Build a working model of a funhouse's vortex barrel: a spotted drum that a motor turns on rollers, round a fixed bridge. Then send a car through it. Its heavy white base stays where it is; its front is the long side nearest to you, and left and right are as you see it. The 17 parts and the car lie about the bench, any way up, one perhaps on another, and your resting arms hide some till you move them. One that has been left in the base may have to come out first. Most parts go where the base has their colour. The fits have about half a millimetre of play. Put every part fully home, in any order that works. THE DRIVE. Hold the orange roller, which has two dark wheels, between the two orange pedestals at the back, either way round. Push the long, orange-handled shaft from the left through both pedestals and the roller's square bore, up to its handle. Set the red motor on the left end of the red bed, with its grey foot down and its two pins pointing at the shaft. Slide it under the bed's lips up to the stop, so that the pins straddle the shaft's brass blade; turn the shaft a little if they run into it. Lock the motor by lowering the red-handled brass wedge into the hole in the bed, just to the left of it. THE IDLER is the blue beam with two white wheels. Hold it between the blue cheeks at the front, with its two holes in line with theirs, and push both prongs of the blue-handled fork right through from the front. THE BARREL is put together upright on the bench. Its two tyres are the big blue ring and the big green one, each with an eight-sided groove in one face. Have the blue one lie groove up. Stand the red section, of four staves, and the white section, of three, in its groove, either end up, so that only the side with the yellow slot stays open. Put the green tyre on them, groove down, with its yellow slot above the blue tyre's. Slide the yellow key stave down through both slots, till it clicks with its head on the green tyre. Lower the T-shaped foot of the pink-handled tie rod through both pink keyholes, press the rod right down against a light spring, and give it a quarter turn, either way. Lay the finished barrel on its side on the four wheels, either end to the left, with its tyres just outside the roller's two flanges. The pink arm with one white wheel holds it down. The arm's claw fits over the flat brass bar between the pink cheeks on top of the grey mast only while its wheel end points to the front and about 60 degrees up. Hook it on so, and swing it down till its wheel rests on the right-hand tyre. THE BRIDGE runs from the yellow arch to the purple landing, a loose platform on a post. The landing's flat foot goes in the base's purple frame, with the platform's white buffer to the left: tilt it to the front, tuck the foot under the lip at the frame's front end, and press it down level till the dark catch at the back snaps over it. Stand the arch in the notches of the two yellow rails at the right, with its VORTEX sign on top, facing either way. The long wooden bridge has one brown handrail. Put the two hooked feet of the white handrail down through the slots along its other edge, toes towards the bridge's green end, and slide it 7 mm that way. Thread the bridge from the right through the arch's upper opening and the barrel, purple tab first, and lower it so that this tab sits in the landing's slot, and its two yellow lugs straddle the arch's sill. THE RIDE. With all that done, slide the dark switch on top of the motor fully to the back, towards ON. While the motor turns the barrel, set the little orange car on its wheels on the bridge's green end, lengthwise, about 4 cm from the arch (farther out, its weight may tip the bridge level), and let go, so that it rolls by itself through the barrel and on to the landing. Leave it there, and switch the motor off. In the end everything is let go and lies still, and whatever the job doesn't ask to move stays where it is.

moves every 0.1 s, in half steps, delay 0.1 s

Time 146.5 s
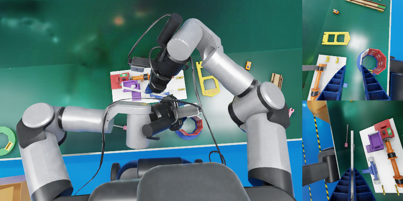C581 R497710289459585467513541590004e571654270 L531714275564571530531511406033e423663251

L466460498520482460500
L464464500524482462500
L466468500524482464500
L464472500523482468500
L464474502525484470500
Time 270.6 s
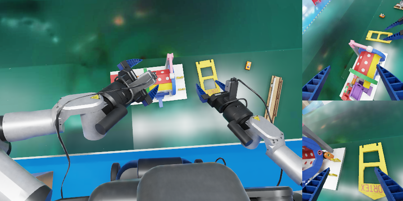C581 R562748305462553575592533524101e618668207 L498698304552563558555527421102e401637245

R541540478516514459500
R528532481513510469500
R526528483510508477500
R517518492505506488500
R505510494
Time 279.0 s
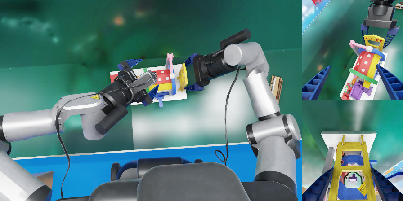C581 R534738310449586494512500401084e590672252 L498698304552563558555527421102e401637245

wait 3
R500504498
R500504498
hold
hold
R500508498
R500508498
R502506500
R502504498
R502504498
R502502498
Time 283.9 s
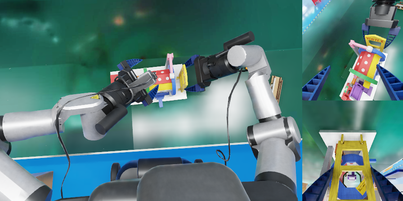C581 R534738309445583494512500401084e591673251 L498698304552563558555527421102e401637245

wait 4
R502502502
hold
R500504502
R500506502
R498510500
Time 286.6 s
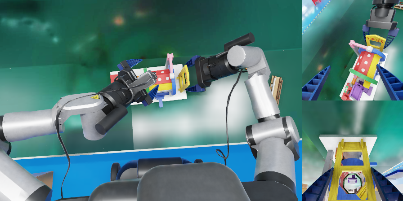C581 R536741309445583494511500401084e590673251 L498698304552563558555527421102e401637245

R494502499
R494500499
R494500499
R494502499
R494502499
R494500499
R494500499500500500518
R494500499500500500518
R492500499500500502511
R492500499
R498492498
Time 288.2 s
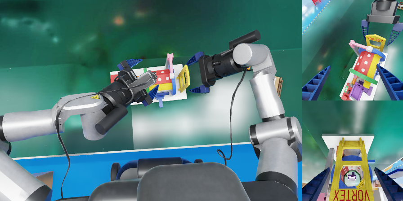C581 R540735310445583494511500401101e593671251 L498698304552563558555527421102e401637245

R514478503
R504492502
hold
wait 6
R522506486507494493495
R543512472512486485495
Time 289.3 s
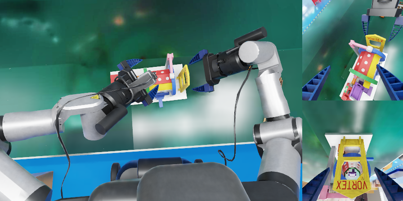C581 R542732309446584495513502401100e597670248 L498698304552563558555527421102e401637245

R569522455519480476492
R580526446523476472494
R591530435525472468491
R598532432528470467494
R600532428528468465500
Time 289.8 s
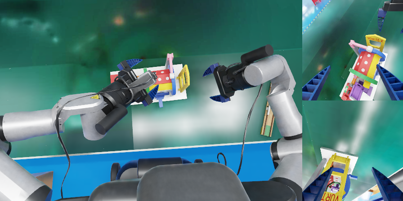C581 R564738297470595506537517409087e610669232 L498698304552563558555527421102e401637245

R600532426528468465500
R598530426528470467500
R598530424526470466500
R601530422526470466500
R599530420526470466500
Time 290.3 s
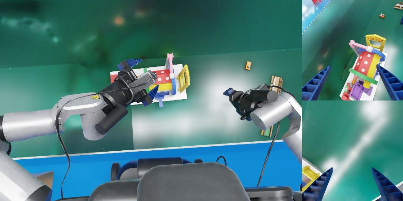C581 R590745281496596529568524430087e623660206 L498698304552563558555527421102e401637245

R599532418524470466500
R597532418524472466500
R599532416524472466500
R596536414523472468500
R595536417521478470500
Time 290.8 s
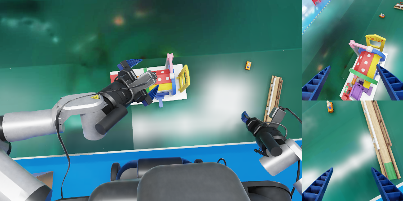C581 R615751266513582556591512461087e621650179 L498698304552563558555527421102e401637245

R589534421519480474500
R573526437516484478500
R562522448514490481500
R533512471507496491500
R514506483
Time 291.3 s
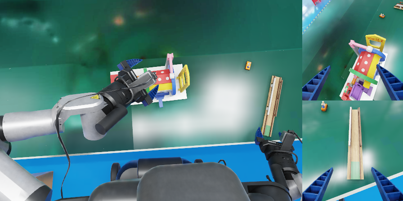C581 R631756253518570569597499476087e609654163 L498698304552563558555527421102e401637245

hold
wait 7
R503512512500500502492
R506524523500502502492
R507528533500500500488
R506530535500500500492
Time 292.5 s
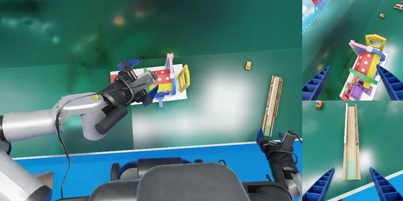C581 R633760255519571568597500474076e608657165 L498698304552563558555527421102e401637245

R507526531500500500495
R505522527
R504516519
R503510514
R501504508500498500484
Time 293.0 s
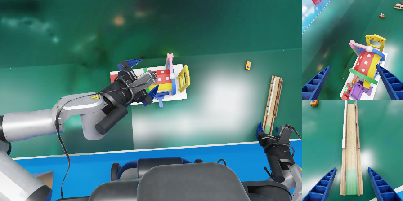C581 R634765260519571568597499474071e609662170 L498698304552563558555527421102e401637245

R500502504500498500484
R500500502500498500460
R500500504500498500460
R500500504500500500460
R500500504500500500460
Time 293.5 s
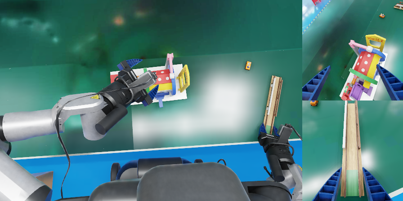C581 R634765261519571568597500474045e609663171 L498698304552563558555527421102e401637245

R500500504500500500460
hold
hold
R500488504500498500490 L493516491498510504500
R498474504 L488534481497518506500
R493462509500486500490 L477552473497522506500
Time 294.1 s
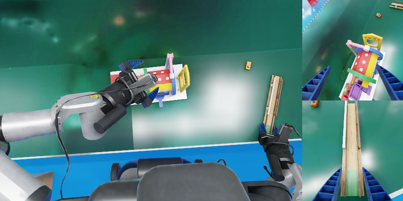C581 R633764261518571568597500474045e611661171 L498700302555563554550527418102e401637244

R488456517500478498490 L476566461496528504500
R477454528500466496490 L470574459496528502500
R464454534500456498490 L468574460498526498500
R460456540498448496490 L472564465498518496500
R457460544499444494490 L475554471500510496500
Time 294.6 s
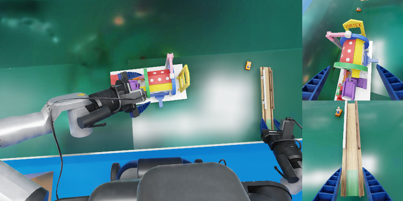C581 R626752268497571571600498506045e621649178 L493717292568563537526527407102e397637240

R455462548499442494490 L486530484
R459462548499442494490 L492512495
R459462550501442494490
R459462550501442494490
R461460550501442494490
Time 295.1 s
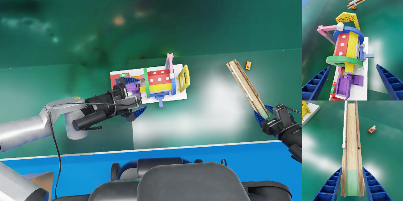C581 R613743279464571560583494556045e630639197 L491721290569563536525526407102e396639238

R462460552501444494490
R462460552501444494490
R460458554501444494490
R462460554503446494490e491522569
R464460557502448496490e483534569
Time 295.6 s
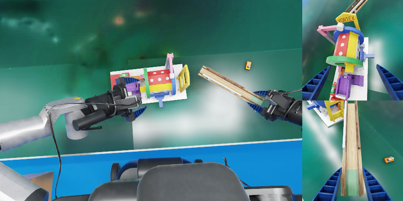C581 R604735289444574537547493588045e631637214 L491721290569563536525527407102e396639238

R467476549502460498490
R471488543504470500490
R481504524502482500490
R488512517502490500490
R495508506
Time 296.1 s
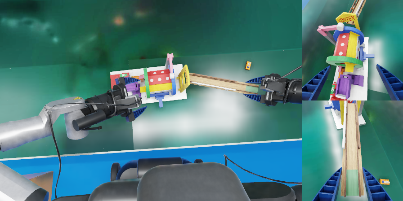C581 R597732297437575520520491598045e627645227 L491721290569563536525527407102e396639238

R496502504
hold
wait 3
R496500502
R494500503
R491500507498498500490
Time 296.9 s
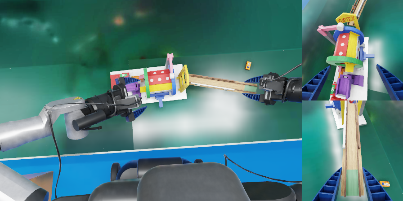C581 R597733298437575519518491598045e626646229 L491721290569563536525527407102e396639238

R487500511
R487500513500496500490
R489502511
R489500511500496502490
R489500509
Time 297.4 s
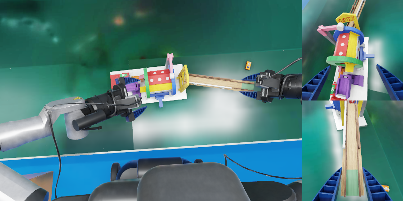C581 R594733300436575517515491598045e624647232 L491721290569563536525527407102e396639238

R489500511500496500490
R491500509
R489500509500498500490
R489502509500496500490
R487502509
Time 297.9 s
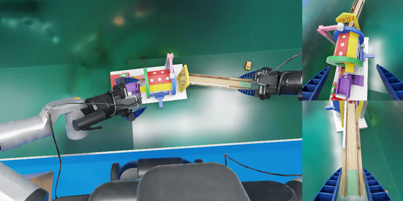C581 R591734302436575514512492599045e622649236 L491721290569563536525527407102e396639238

R489502511500496500490
R489502511
R487500511500496500490
R489500509500496500490
R489502511500496500490
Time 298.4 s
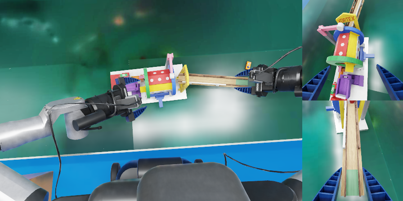C581 R589734304435575512509492599045e620650239 L491721290569563536525527407102e396639238

R489502511500496500490
R489500509
R489500507500496502490
R489502507500494500490
R487502509
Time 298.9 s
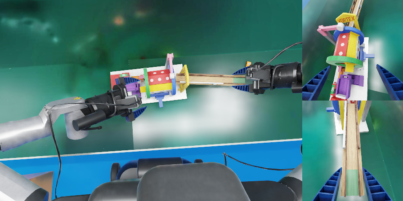C581 R586735306435575509505492600045e617652243 L491721290569563536525527407102e396639238

R487500509502496500490
R487502509
R487502509500496502490
R487502509500496500490
R491500509500496500490
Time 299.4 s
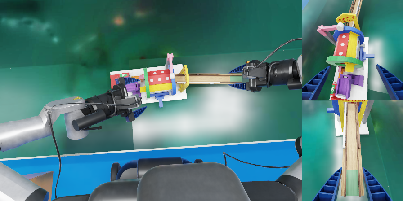C581 R583735308434575507502492600045e615653246 L491721290569563536525527407102e396639238

R489500507
R487502505
R486502503e499492508
R484500502500498500490e497490510
R494500501
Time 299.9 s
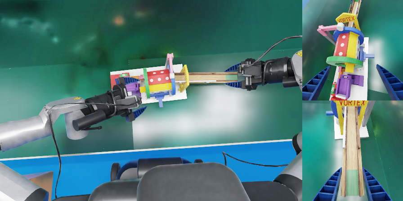C581 R579736309433574506500492600045e613653248 L491721290569563536525527407102e396639238

R493498505500496498490
R491498505
R487500505
R486500503
R486500503
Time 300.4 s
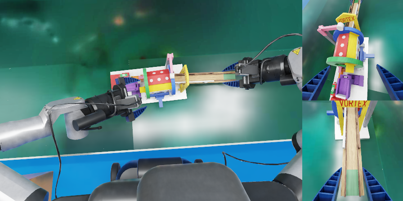C581 R576736310434575505498492600045e612652249 L491721290569563536525527407102e396639238

R484500500
R484502500500498500490
R486502499
R486502501
R484500502
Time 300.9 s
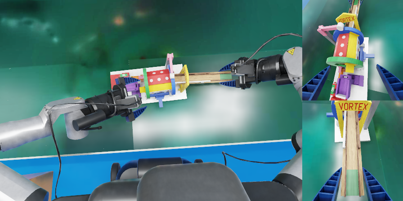C581 R573736310434575504497492600045e612652249 L491721290569563536525527407102e396639238

R484500500502498500490
R484500500
R486502499
R488502499
R486502499498498500490
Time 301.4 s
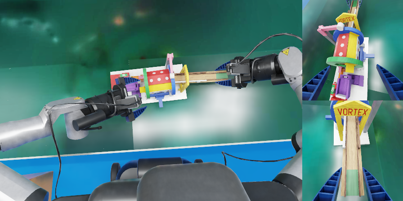C581 R568736311434575504496491600045e612653249 L491721290569563536525527407102e396639238

R486502499
R484500500
R486500501
R484500500
R484502500
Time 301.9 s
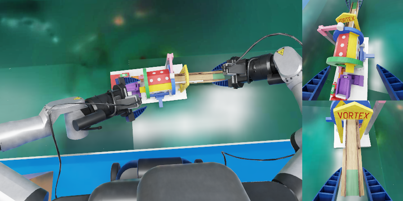C581 R565737311434575503496492600045e611653249 L491721290569563536525527407102e396639238

R484500500502498500490
R484500500
R484500500
R484502498500498500490
R484500500
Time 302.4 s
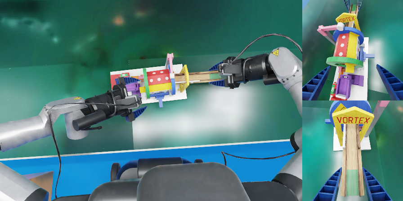C581 R562737310434575503495492600045e611653250 L491721290569563536525527407102e396639238

R482500500
R484500500
R484500500
R484500500500498500490
R482500500
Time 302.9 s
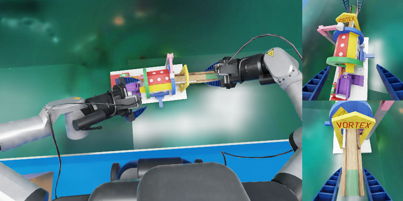C581 R558737310434575502494492599045e611653250 L491721290569563536525527407102e396639238

R482500500
R488500501
R488498501
R486498501500498502490
R484500500
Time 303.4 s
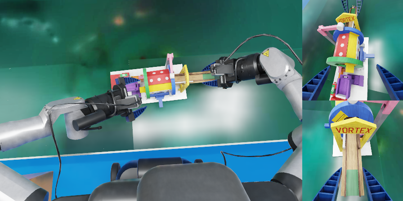C581 R555737310434575502493492599045e610654251 L491721290569563536525527407102e396639238

R484500500
R484500500
R486500501
R486500501500498500490
R486498501
